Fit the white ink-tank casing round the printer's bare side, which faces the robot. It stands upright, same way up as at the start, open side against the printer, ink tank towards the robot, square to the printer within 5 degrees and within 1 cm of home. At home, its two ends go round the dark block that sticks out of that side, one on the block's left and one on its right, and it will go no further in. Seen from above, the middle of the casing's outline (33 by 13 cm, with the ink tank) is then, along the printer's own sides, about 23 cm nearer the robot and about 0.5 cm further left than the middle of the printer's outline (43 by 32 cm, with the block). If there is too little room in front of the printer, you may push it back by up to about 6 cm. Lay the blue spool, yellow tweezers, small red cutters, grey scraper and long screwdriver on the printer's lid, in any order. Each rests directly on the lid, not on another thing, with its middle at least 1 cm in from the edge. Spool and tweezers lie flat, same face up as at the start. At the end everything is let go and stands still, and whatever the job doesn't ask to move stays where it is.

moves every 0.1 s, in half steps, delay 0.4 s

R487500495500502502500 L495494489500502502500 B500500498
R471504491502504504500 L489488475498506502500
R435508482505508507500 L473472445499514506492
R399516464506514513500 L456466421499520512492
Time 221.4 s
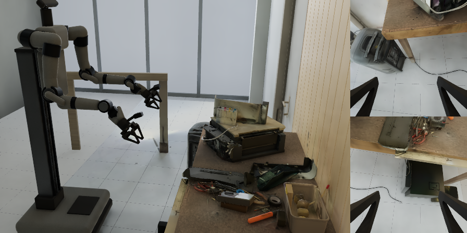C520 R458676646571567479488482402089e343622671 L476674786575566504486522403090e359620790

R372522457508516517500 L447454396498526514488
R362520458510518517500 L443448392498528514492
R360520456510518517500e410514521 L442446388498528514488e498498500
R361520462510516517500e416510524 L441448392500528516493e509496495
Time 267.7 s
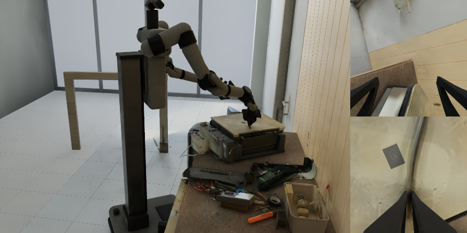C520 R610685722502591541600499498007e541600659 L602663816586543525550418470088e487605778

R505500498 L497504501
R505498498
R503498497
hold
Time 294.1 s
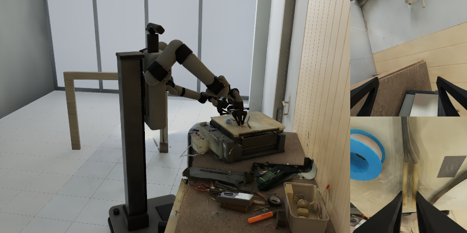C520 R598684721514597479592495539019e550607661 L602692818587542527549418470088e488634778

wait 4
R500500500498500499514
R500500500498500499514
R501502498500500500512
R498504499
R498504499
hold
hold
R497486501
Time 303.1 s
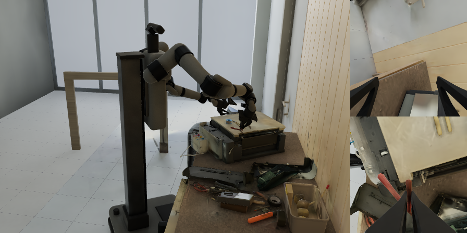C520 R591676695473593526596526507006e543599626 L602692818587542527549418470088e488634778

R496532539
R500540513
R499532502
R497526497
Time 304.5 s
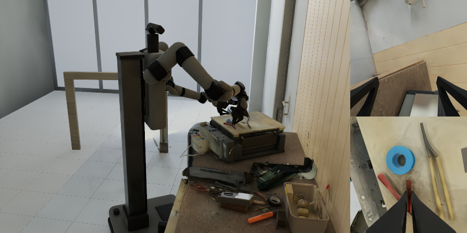C520 R586683720471592527596526512006e548609644 L602692818587542527549418470088e488634778

hold
hold
hold
R503484497
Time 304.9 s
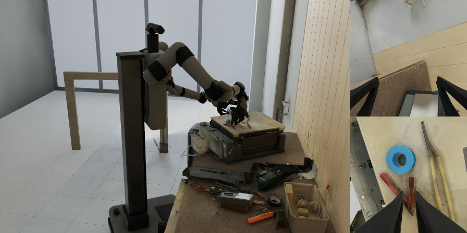C520 R586683720471592526596526512018e548609644 L602692818587542527549418470088e488634778

R504470495
R517456477501508498500
R524450458502516501500
R546476417501532498500
R557500389501544498500
R546526366501554498507
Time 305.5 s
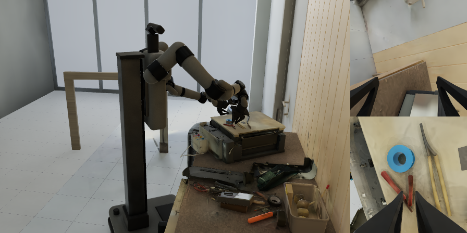C520 R587679719472592527596526511018e548607641 L602692818587542527549418470088e488634778

R532536356500558500507
R503538360500556500506
R483538368498552499500
R457544386497542503500
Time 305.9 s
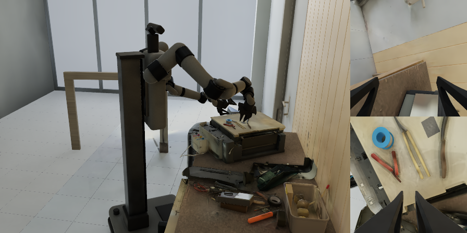C520 R599674701485592536596522484020e544605629 L602692818587542527549418470088e488634778

R447546401496538505500
R447538420499532504500
R450536428499526504500
R451538432497524503505
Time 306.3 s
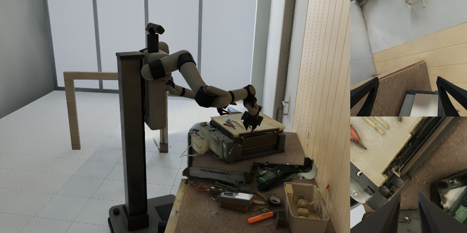C520 R600679675503592540584520449025e532609614 L602692818587542527549418470088e488634778

R454532440497524501505e432542477
R451534437499526502500e420556485
R443540434500528504500
R433548417502538505500
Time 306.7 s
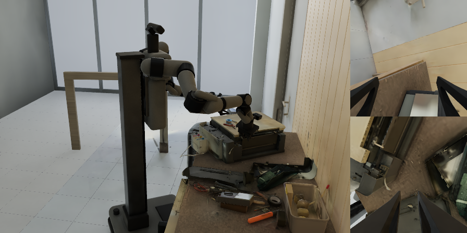C520 R593683660512592538571519432027e519613605 L602692818587542527549418470088e488634778

R430546401501546503500
R421550387501552503507
R417550386502552501507
R409550389500556500506
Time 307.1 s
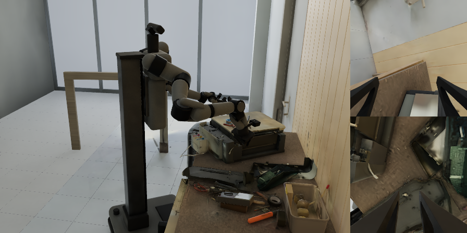C520 R587686645523591533555516418029e502622603 L602692818587542527549418470088e488634778

R402548395500556500500e387554567
R392548411500556500500e391552579
R390546423500554500500
R414554449501538509500
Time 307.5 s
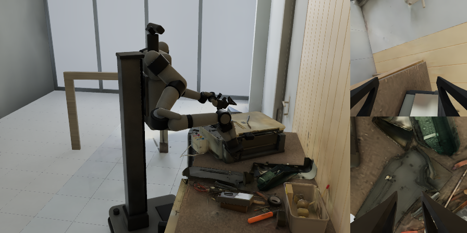C520 R573694621535591521522514403036e479634609 L602692818587542527549418470088e488634778

R442560468502524518500
R477548487504510518500e524520511
R501534498503502514500e533518504
R511514504504498506500
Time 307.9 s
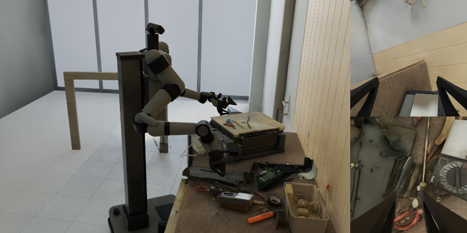C520 R553704604539592507486513402037e463641621 L602692818587542527549418470088e488634778

R505504504
hold
hold
hold
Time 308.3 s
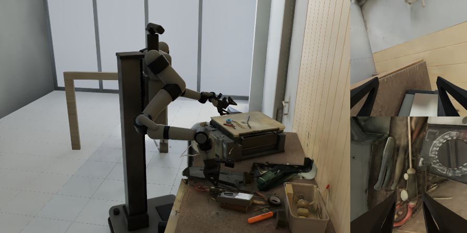C520 R550711602529595507480513403037e464644623 L603692818587542527549418470088e488634778

R501510503502498507500
R501518503503498514500
R509532503505496521500
R515542501503494527500
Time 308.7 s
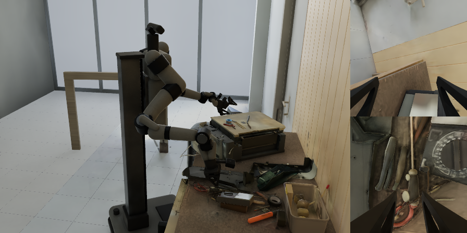C520 R550711602529595507481513403037e466644622 L603692818587542527549418470088e488634778

R511540498501496520500
R510532497499498508500
R487518500
R469506503
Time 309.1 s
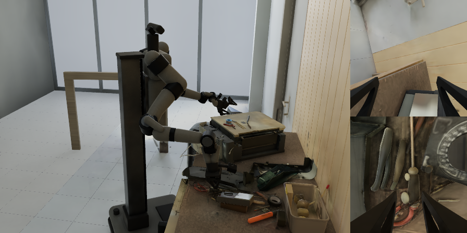C520 R549719603513598511481514403037e472644620 L603692818587542527549418470088e488634778

R464496506
R462494505
R471496509
R476498506e478492496
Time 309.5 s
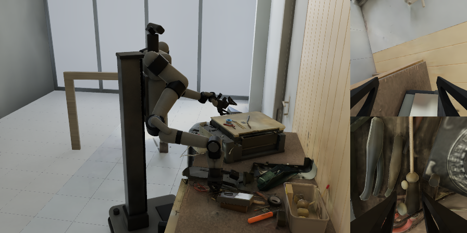C520 R548722603509599511482512402037e476643618 L603692818587542527549418470088e488634778

R487500506e488494493
R494500500
R503498499
R504498500
